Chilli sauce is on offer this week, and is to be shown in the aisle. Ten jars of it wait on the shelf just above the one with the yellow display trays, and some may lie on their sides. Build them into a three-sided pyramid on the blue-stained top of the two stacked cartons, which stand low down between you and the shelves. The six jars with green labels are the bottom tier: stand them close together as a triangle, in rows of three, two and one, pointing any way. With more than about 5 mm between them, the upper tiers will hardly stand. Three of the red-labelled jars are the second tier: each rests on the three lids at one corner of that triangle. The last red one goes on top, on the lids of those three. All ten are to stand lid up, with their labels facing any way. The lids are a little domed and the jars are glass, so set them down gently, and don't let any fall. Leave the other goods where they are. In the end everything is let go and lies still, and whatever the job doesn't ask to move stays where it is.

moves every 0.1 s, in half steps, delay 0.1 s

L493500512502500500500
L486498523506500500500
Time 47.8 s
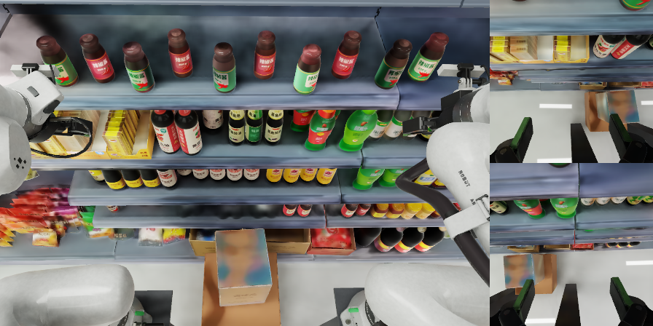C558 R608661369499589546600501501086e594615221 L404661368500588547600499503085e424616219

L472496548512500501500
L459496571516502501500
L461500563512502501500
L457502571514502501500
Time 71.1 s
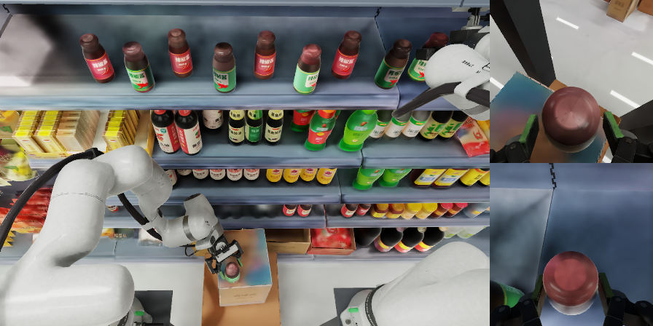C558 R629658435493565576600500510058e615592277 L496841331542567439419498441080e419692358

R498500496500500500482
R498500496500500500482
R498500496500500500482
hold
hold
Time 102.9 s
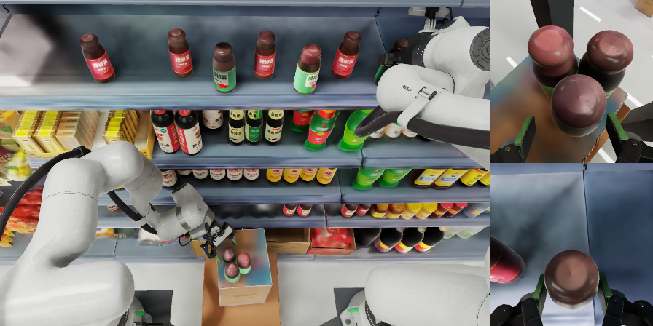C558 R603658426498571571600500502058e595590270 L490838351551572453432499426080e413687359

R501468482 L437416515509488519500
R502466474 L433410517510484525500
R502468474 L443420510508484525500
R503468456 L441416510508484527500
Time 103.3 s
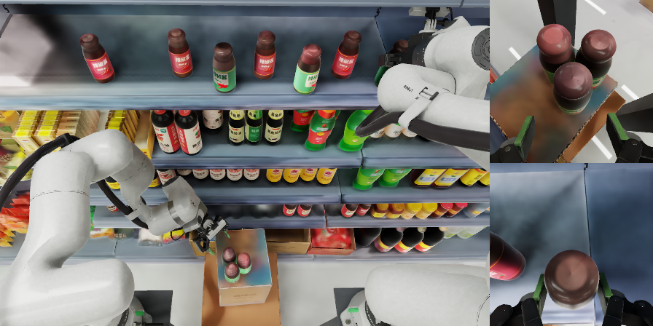C558 R603657424498571570600501502058e595590267 L482828355548578459437498422080e410674360

R505468438 L437416511510480529500
R506468424 L433410515512478531500
R507468430 L441424510510482527500
R510466417 L441420510510482529500
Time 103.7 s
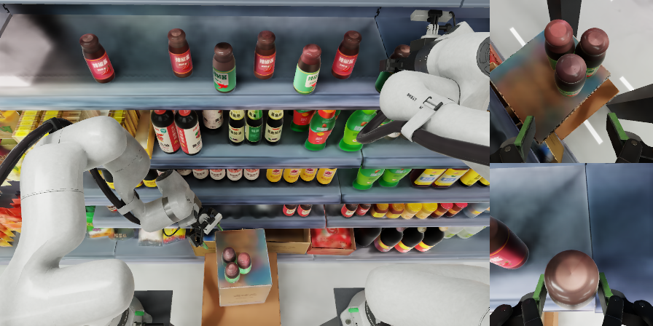C558 R602657418497571570600501503058e595592260 L476819359543583466444496418080e410662360

R513466405 L439418513510480529500
R514468393 L437414517512478531500
R513468407 L447426512510482527500
R503480406498500494490 L445422514512480529500
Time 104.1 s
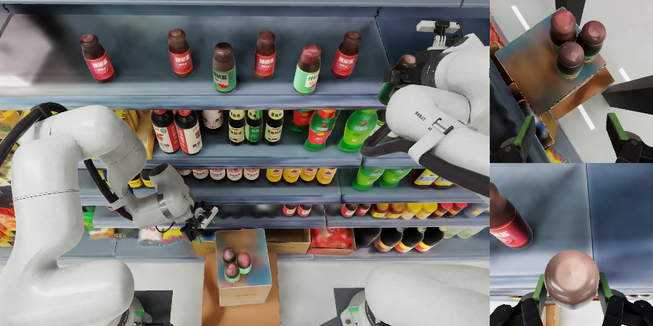C558 R602656405496572569600502503058e595597247 L469809362536590474452493412080e413647357

R491494405495496492490 L443418516512476529500
R485504403491492491490 L440412520514472531500
R472520420487488489490 L440406520514470531500
R462532439485484487490 L440404520516470531500
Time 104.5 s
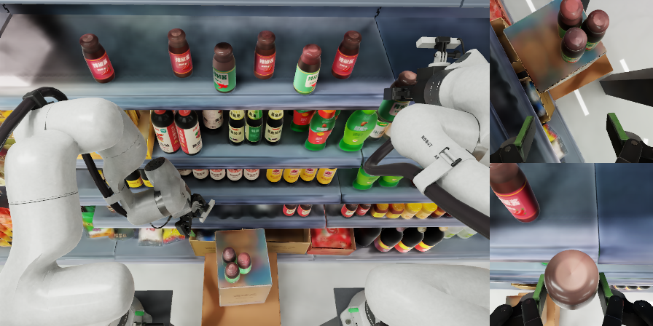C558 R599660394494576565600501508058e595602238 L463801366529594481462493408080e418636353

R451542456481480487490 L443402518516470531500
R444548470481478487490 L447404516514468529500
R444552478481476489490 L453406515512468527500
R445554482481476489490 L457408513512468525500
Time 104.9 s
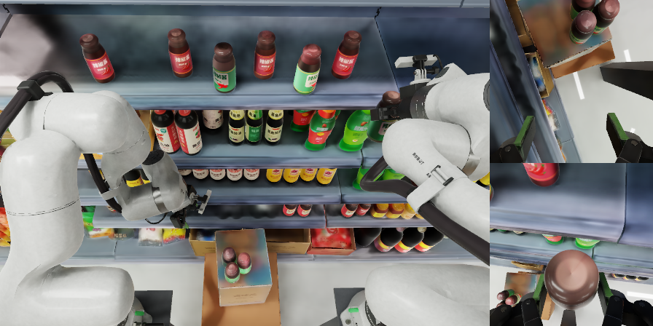C558 R590670388490583556598498519058e596603235 L457789370518598490476494403080e426623346

R463536491485482491490 L465428505509474519500
R464538493485482489490 L472430502507474517500
R462542495487480489490 L474430498505470514500
R456552493485476489490 L474424498505466514500
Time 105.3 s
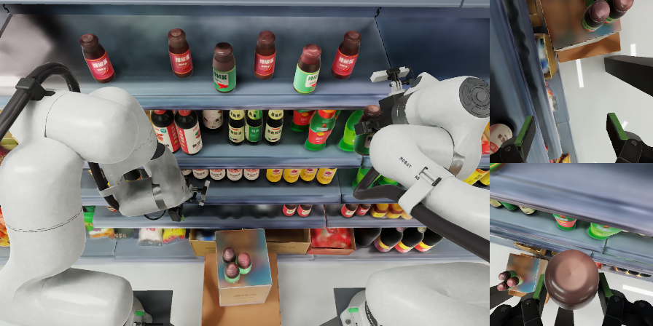C558 R583679385487587547595498531058e599601239 L453780374511599496489498401080e433614337

R464542495487480491490 L482434497503472512500
R464546495487480491490 L488428493501470510500
R462550497489478491490 L493424489501468508500e510442419
R458558497489476491490 L493418489500464506500e500440414
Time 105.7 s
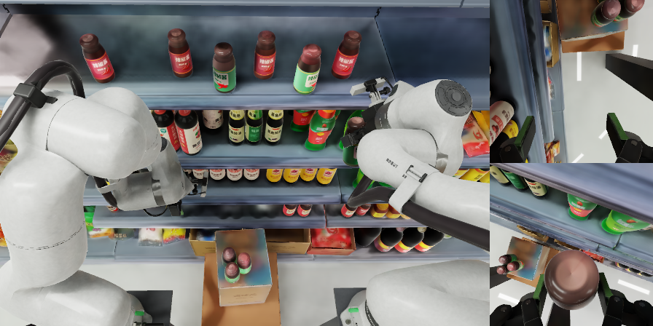C558 R576689382485591538591497542058e600598245 L452771376505600500503499400080e438608328

R466546499490480493490 L491430487500470506500
R464550503492480493490 L491424485500470504500
R463554507494478494490 L495420484500468502500
R459562507492476493490 L499412484500466500500
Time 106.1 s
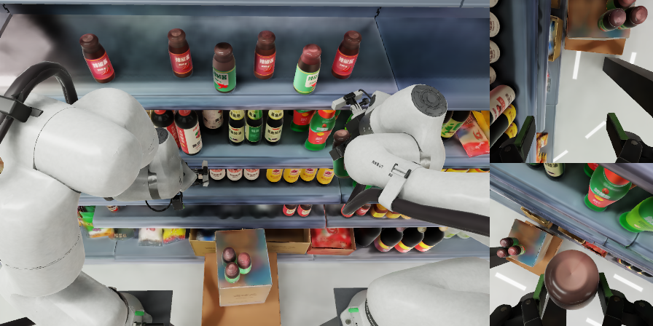C558 R570700379485595528584497555058e601594254 L452760377504600501520500402080e438601317

R465550507494480496490 L499424482500472500500
R465556509494480496490 L499418482500472496500
R463558511494478496490 L501414482502468496500
R459566511494474496490 L501404482502466494500
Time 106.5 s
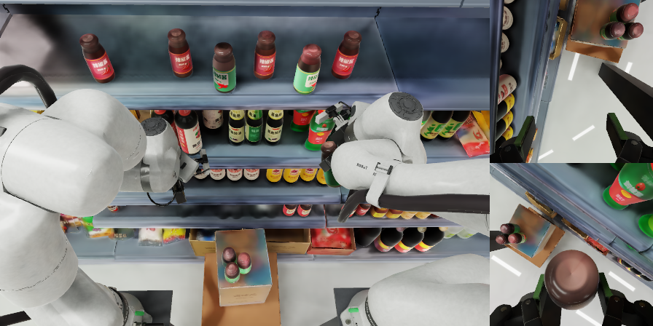C558 R564711376485597521576497565058e600591265 L454749377505600502533500406080e433595307

R465554513496480498490 L501418482502472496500
R467558516496480498490 L503414482502472494500
R466562520496478498490 L503412484505470492500
R462570519494474496490 L505404486507468492500
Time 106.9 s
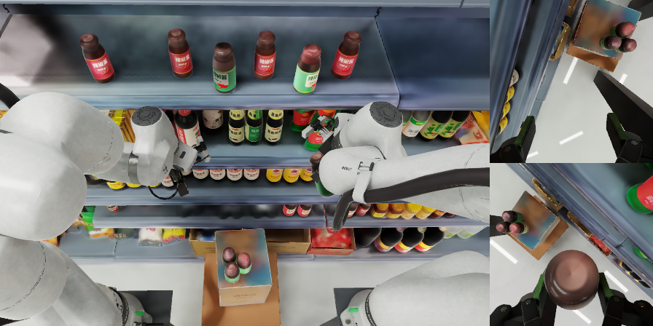C558 R560720374485598516568499573058e598590275 L456738377508600504544500410080e425592298

R466556524496478496490 L499420488506474494500
R466562526496478496490 L497416490509474493500
R466566528496476496490 L497414492509474493500
R466576526496472496490 L498406494511472493500
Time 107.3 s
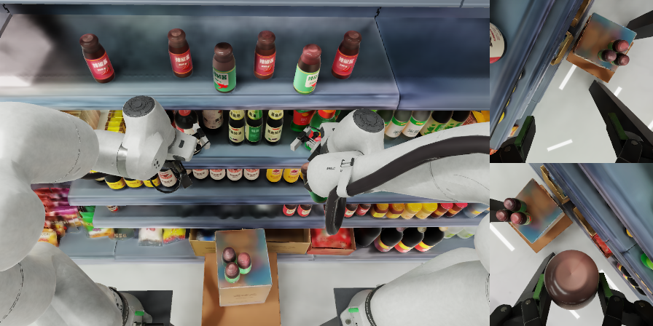C558 R556731373486599510558500582058e593590287 L458726378512599508555500416080e417590287

R470564526498478496490 L496422494508476495500
R472568528498476496490 L496418498510476495500
R474570528498474496490 L496418500512476495500
R472576528498472496490 L498410504514474495500
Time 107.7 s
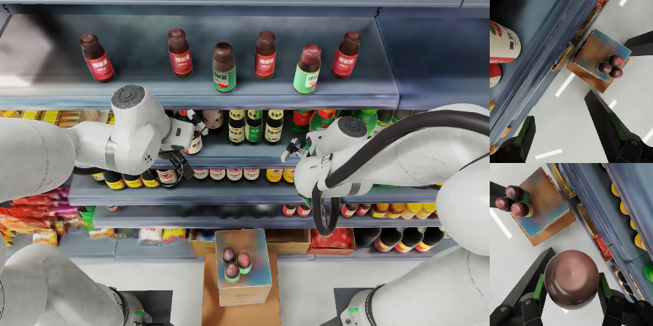C558 R553742373488599505546501589058e586592300 L461713379517598514564500423080e411590277

R476564528500478496490 L496426502512478499500
R474568526500476496490 L496424504512476497500
R474570526500474498490 L497420508514476497500
R474576526500470500490 L501412514516474495500
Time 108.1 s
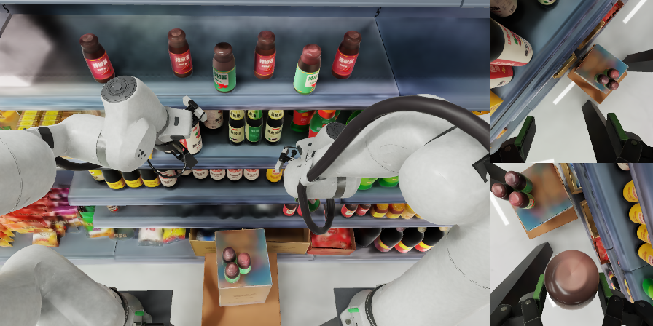C558 R550754373490600501531502595058e578597312 L464700380520595522572501430080e406591268

R480562527502478500490 L497426514514478497500
R484564527502476502490 L499424518514478497500
R486566525502476504490 L502422522516478495500
R484570523502472506490 L506414527518476495500
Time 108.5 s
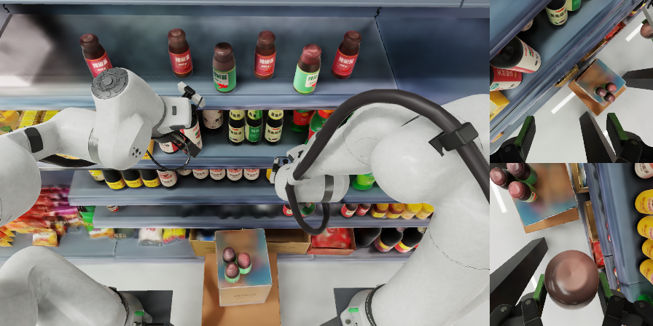C558 R549764374491600499518503598058e574603321 L466690382523593529577501436080e405593261

R486556523502478506490 L504428524516478497500
R483558519501478510490 L508428529519480493500
R477560516499476514490 L512426533521480492500
R473566514499474516490 L517418539523478490500
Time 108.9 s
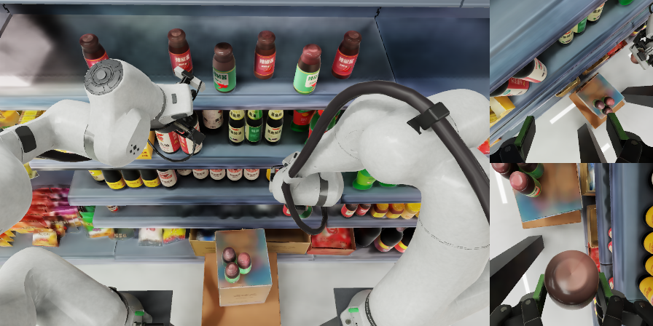C558 R547775373488599496502505600058e575611333 L470677385525589539582502442080e404594256

R477554516499480514490 L515432537521480492500
R473558514499480516490 L521432542523482488500
R465560509499478520490 L526432548525482486500
R458566505498476524490 L532428555529482482500
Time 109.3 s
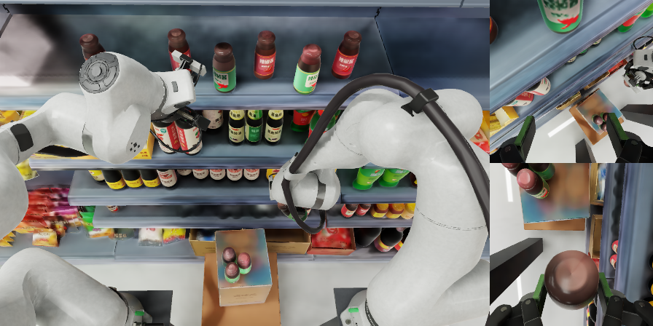C558 R545784372483598491490507599058e580620343 L474666390529582549585502447080e404595254

R465552507499482520490 L525444544523484486500
R459558507496482522490 L528456550519486487500
R452562504496480524490 L532466561517488487500
R444566500496476528490 L537470571517488487500
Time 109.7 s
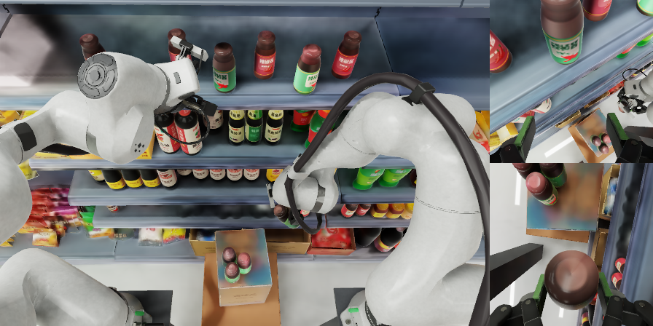C558 R542792370477596486480509598058e585629350 L478659394532576557587501450080e406594255

R438574495494476530490 L533486569513490491500
R434578493494478532490 L525498562508490495500
R432580493491480533490 L520504556506492496500
R442556500494486528490 L513504543506492498500
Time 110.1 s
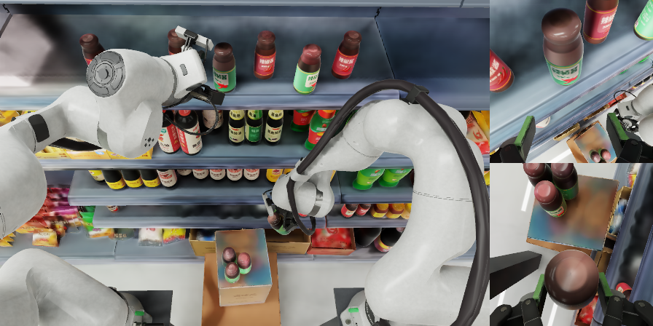C558 R535804366468593480466509594058e592642357 L482657400533572561588500452080e409592259

R440554499492486527490 L510502533504494498500
R436554497492484529490 L504500524504494498500
R430558491490482531490 L502498520504494498500
R438546493492486527490 L500498520504494498500
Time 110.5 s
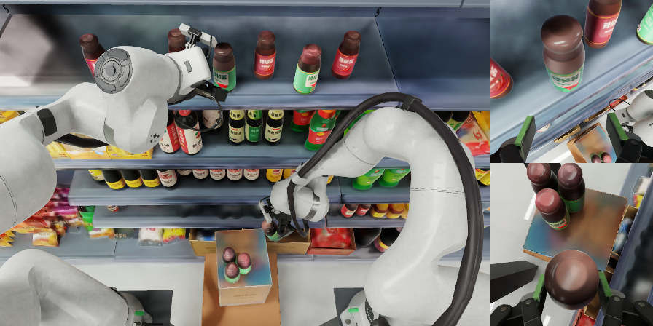C558 R529814364461588474457507590058e596657361 L483658402533572561588500452080e411591262

R436552493490486529490 L501500518504494498500
R432554491490486529490 L501502516504494498500
R427558490489484533490 L501502512
R436546495492488529490 L499502508
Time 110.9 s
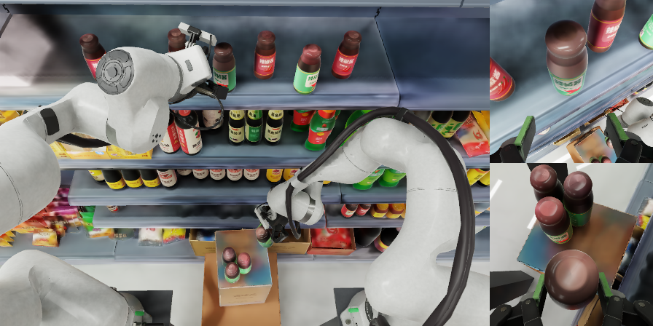C558 R522824361454583467449506586058e599671362 L483658404532571563589500454080e412591263

R436546495492486527490
R438540495490486527490
R438534497490486525490
R442528500490486523490
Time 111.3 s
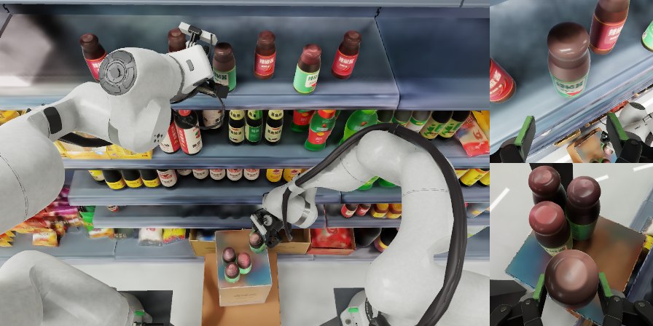C558 R516833358449577461442503581058e599683361 L483658404532570563589500455080e413591263

R452518502493490519490
R456510505493486516490
R460500505495484512490e472520496
R460494505495482510490e462508499
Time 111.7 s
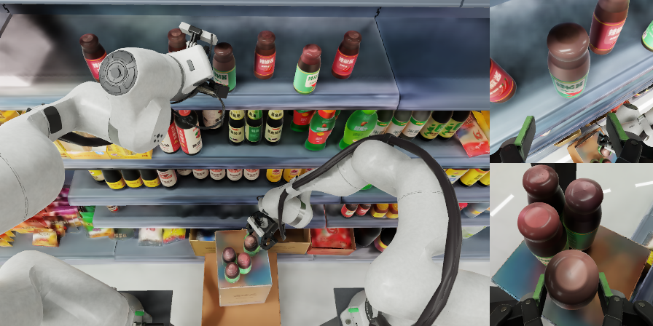C558 R512838357447573456437500578058e598691360 L483658404532570564589501455080e413591263

R460492505494482506490
R464490501494484504490
R468492502494484504490
R474492500494484504490
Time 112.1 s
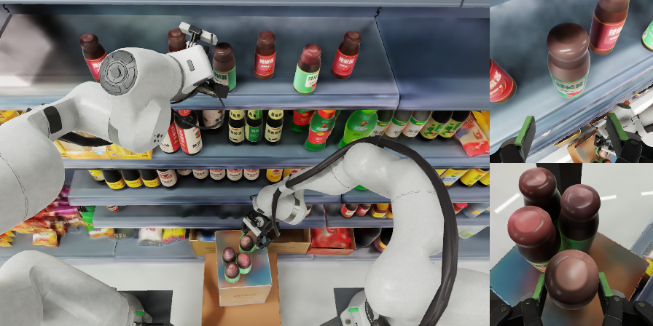C558 R507838358450572452430499572058e592692360 L483658404532570564589501455080e413591263

R482492499492488503490e466496499
R488490501494492502490e474494500
R492488501494496502490
R492484499494496502490
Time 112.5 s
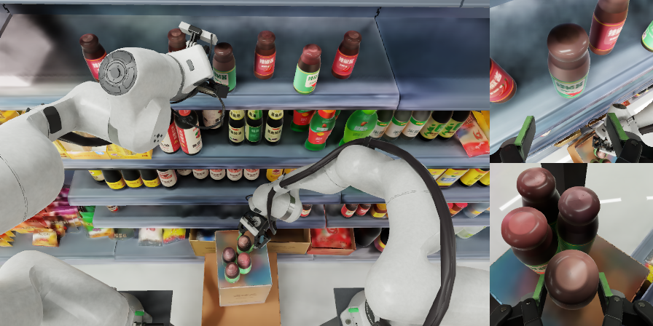C558 R506840358451572450428499569058e589693360 L483657404532570564589501455080e413591263

R492482499494498502490
R494482500492498501490
R494484500494498502490
R494486500
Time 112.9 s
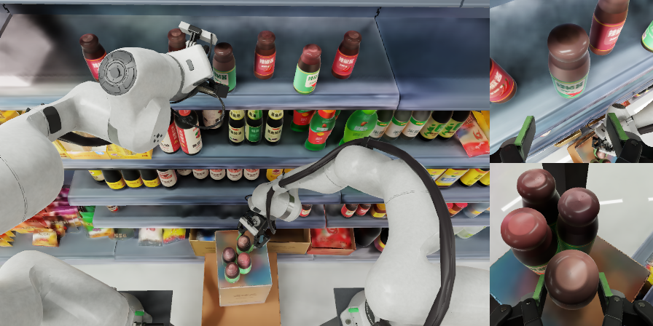C558 R505839358451570448427500569058e588693360 L483657404532570564589501455080e413591263

R496488500
R496490500
R498492500
R500494500
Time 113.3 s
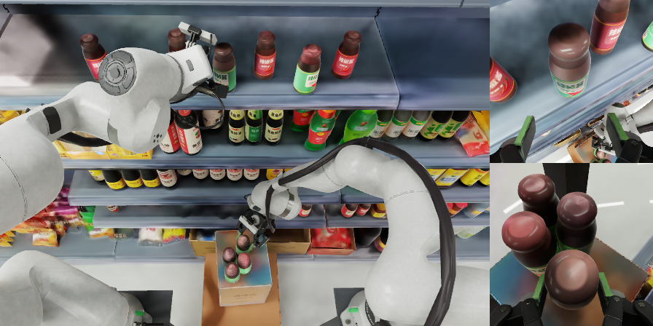C558 R505838358451570448427500568058e588692360 L483658404532570564589501455080e413591263

hold
R502498496
R502498496
R502498496
R502498496
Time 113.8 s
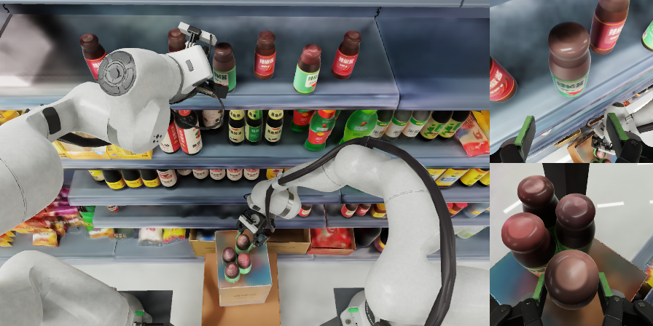C558 R505838358451570447427500568058e588692360 L483658404532570564589501455080e412591263

hold
hold
hold
hold
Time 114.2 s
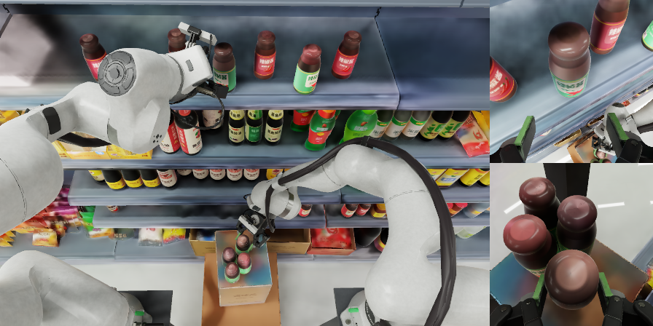C558 R505837357451570447427500568058e588692360 L483658404532570564589501455080e412591263

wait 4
R498504498 L506500506
R492506493 L509500513
R487508489 L518502531
R483510487 L526502548
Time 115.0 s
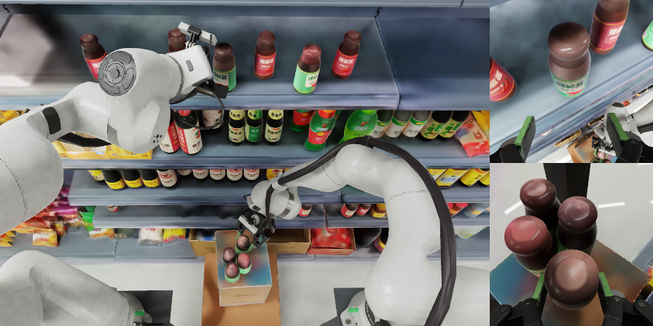C558 R505837356451569447427501568058e588691360 L483658405532570564589501455080e413591265

R483512491 L539504571
R482512495e472502496 L546504588
R484514499e468502496 L549506594
R486516501 L549506594
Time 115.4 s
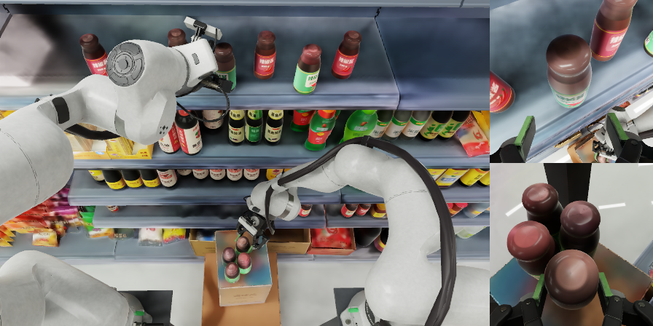C558 R503837355450568447428502570058e587691360 L487658412532571563589501454080e417590272

R492518501506496500490 L542506581
R494520502506496500490 L535504567
R496520504506496500490 L524500550
R496522504506496500490e468506494 L517498535
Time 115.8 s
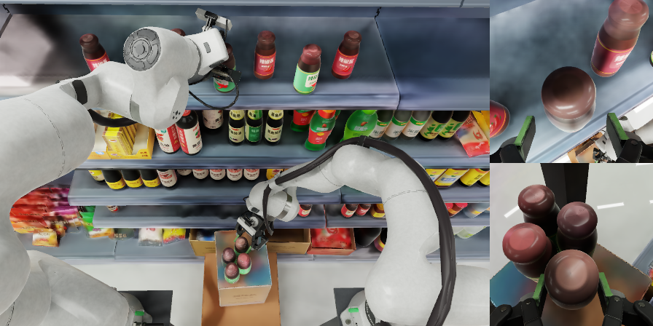C558 R503837355450569447429502570058e586691360 L491659419532571562589501454080e420589279

R496522504506496500490e468506494 L512496527
R494520504506494500490 L510496521
R494516502506494500490 L509496519
R494514502506494500490 L509496519
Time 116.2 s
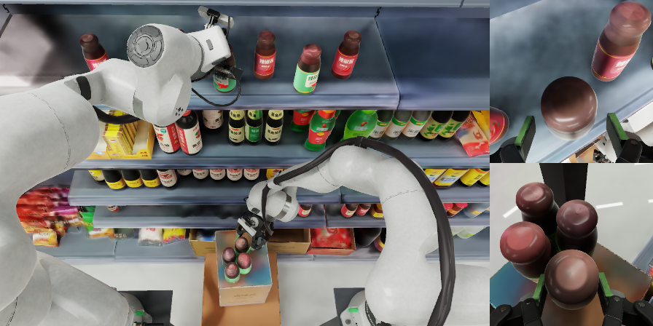C558 R503838355450569448429502570058e584691359 L491659420532571563589501454080e421589281

R496514504506494500490 L507498517
R496512504504496500490 L505500512
R496510504504496500523 L503502508500500500460
R496506504502498500523 L502500504498500500460
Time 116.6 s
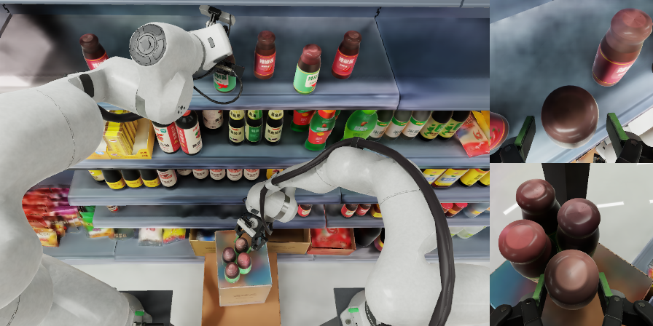C558 R503839355451570448427501569058e582691359 L492659422532570563589501455077e422589282

R498504504500500500523 L500500500498500500463
R502504502500502500514 L498498498498500500471
R504506500500502500505 L498500496498500500480
R504506498 L498500496498500500481
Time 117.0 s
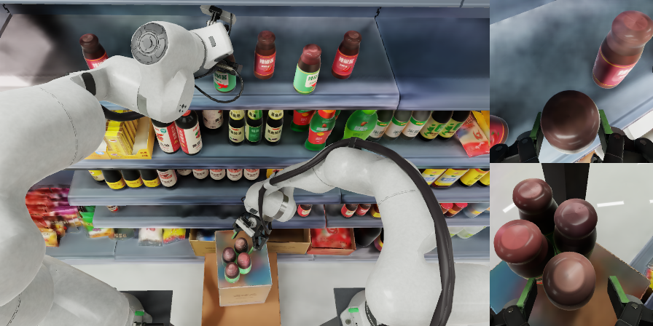C558 R502839356451570448427500568081e581691359 L493659423532570563589501455058e422589283

R504506498 L498500496498500500481
R504506498 L498500496498500500481
R504506498 L498500496
R502504498 L498500496
R500504498 L498500496
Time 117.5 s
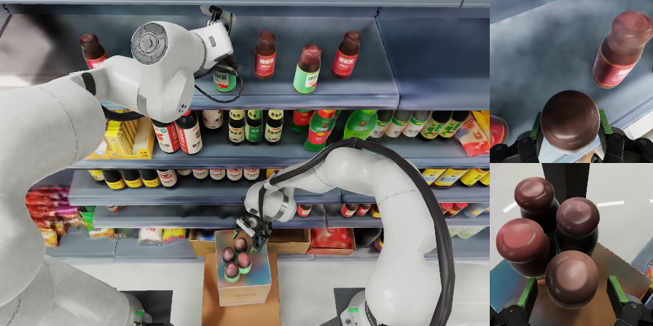C558 R503840356452570448427500568080e581691359 L493659423532570563589501455058e422589283

L498500496
R507498511 L498486496
R517492519 L498474496
R532484524500510500500 L498472496
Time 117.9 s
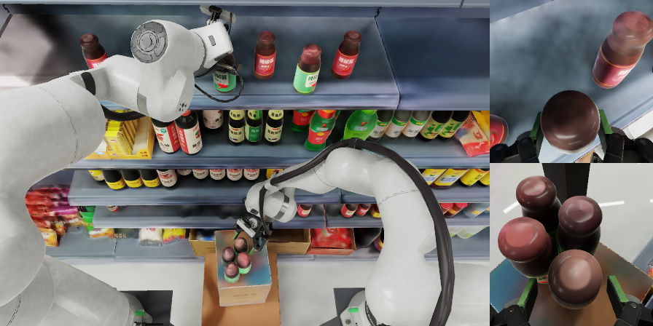C558 R503840356451570448428500569080e583691359 L492659422532572562589500455058e422589283

R546476524500520500500 L500468496
R560456523502530494500 L495468490
R569436517505534488500 L491468481506502498490
R560426508505530488500 L490466479506502498490
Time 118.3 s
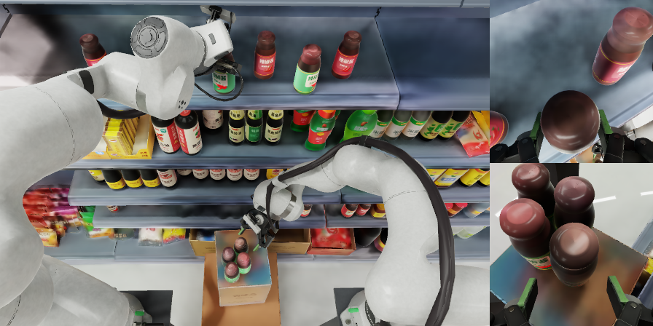C558 R511839361446572456438501578080e589689360 L492659421531573561589500455058e421589281

R556410506505522482500 L481468462508502499490
R554400506508518479500e515370513 L472468446508502499490
R558394508508516473500 L467470433508502499490
R546406503506512476500 L470470440506502498490
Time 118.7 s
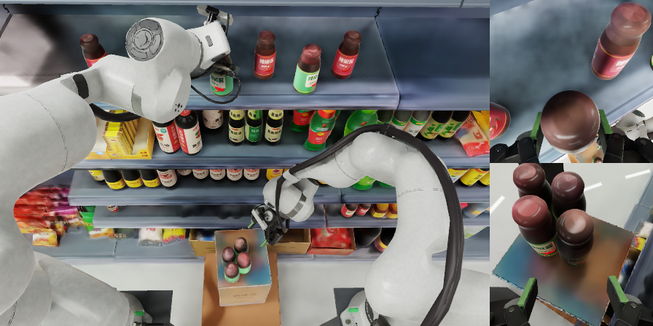C558 R518830364446577466448502586080e595678362 L490658417531573561589500455058e420589277

R550406504504512474500 L465470429506502498490
R556406506504514470500 L460470419508502499490
R562402509506518468500 L455470406508502499490
R554416504504514472500 L462470419508504499490
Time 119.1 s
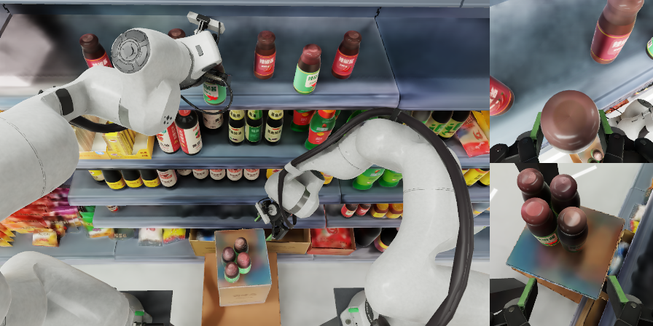C558 R524820367452583472455504589080e595664362 L485657408530573561590499456058e415590267

R556414504506514470500 L458480417506504500490
R558412506506516468500 L456490416502506502490
R563406511509520467500 L450498414500508504490
R552420506506514472500 L461494433502506504490
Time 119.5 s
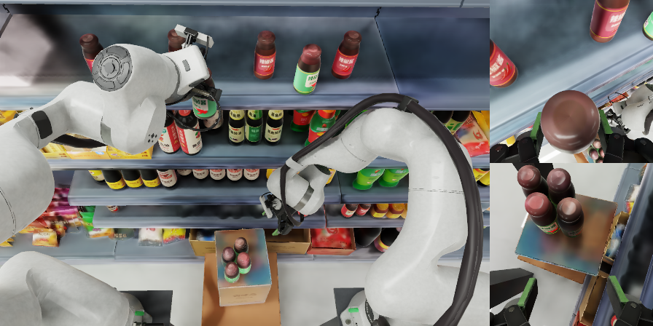C558 R531810370459588478464506593080e593651360 L479659397529576558590500456058e410593256

R552414508506516472500 L462512447497510508490
R555412510508520471500 L463532457491512511490
R561406515508524469500 L461552465485514515490
R547422510508518475500 L474534478489512511490
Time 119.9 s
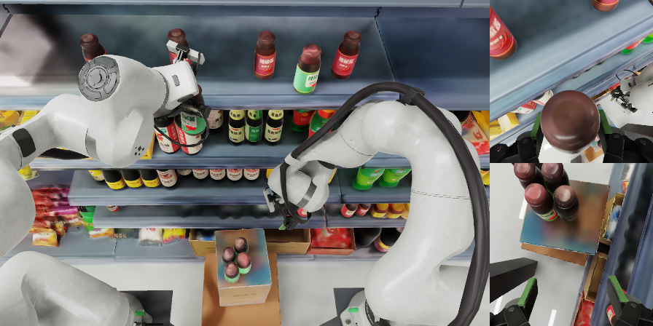C558 R539800373468593484474508596080e588638355 L472667388525583550588502453058e407595250

R543418509508518475500 L477538482491514511490
R541414509508522475500 L479544486489516511490
R547408510510526473500e448400424 L475560486487518513490
R538418507510522479500e457414433 L482548493489516511490
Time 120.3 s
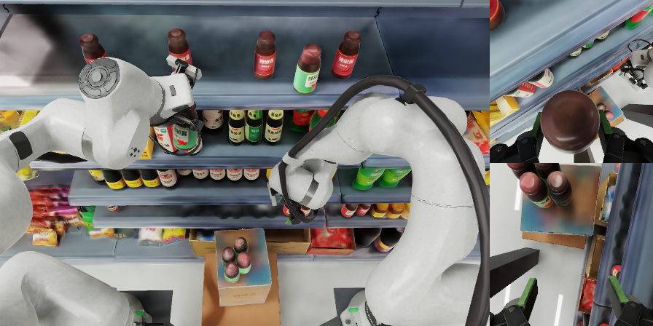C558 R544791375477597490485507599080e582627349 L467677384522589541586502448058e407595252

R534414505509522481500 L484554495491518511490
R536412505507524481500 L486560495491520511490
R538406507508530479500 L482570493489522511490e493488546
R526418502505524484500 L486554497491518509490e491490539
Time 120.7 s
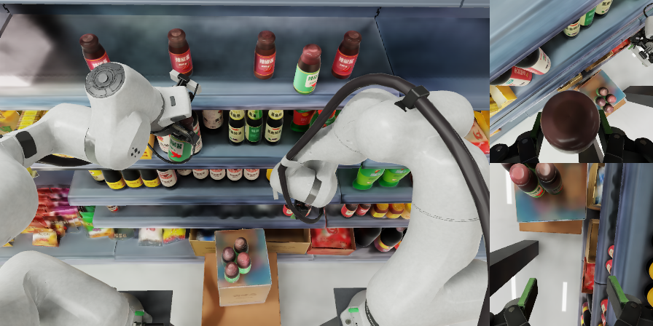C558 R550784377484599495494504600080e577619341 L465686382520593533582502443058e408594256

R514410495503526488500 L486558497493520510490
R511406489503530490500 L484562497493522512490
R515398489501534492500 L482572495493524512490
R509412487500528494500 L486558499495522510490
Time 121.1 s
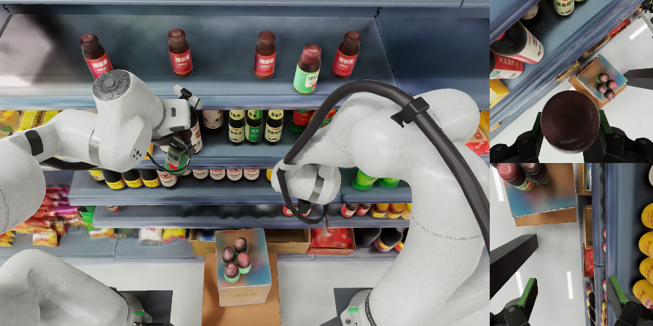C558 R553773379491600500510501600080e571610330 L461699378517596522577501436058e408592263

R503406484500528498500 L486560503495522510490
R503400482500530500500 L488564505497524510490
R503394480500534500500 L486576505497526510490
R500408480500528502500 L489562509499524508490
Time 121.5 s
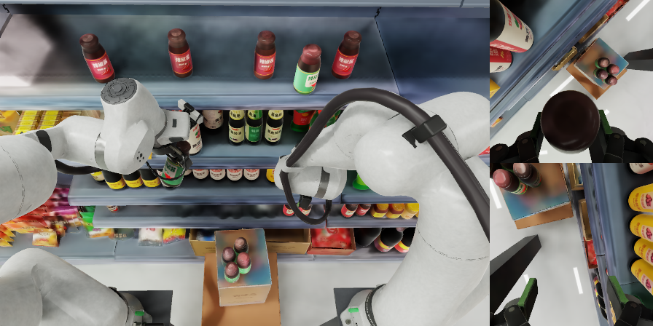C558 R555763380493600502522500598080e571604321 L459708376515598515572500431058e410590269

R496402476500528504500 L489568511501524508490
R496398474500530506500 L489572513501526508490
R498388476501534508500 L487580513501528508490
R496404476501528508500 L491566513502524506490
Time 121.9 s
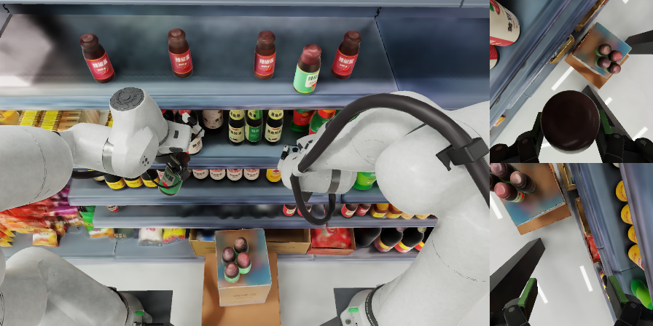C558 R555751380492600504535499594080e577597311 L456720374511599508565499424058e414589278

R494400473501528510500 L491570515502524506490
R494398473503528510500 L491574515502526506490
R496390476503530510500 L491582517502530506490
R496408478503526510500 L493568519502524504490
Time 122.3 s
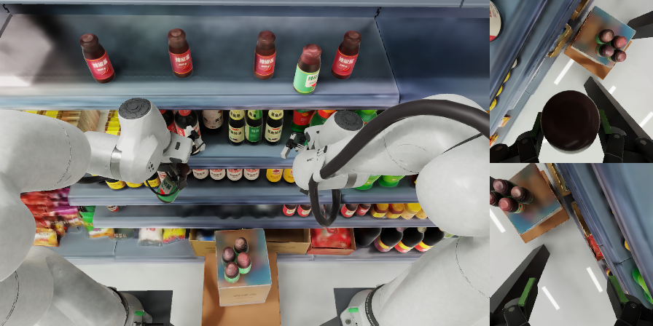C558 R555739380490599508547498588080e586592300 L454731373508600504557498418058e419590288

R501404480505526510500 L492572521504526504490
R505400482505528510500 L492576525504528504490
R507392484507530511500 L488584527504530506490
R505410484505524508500 L490570527504526506490
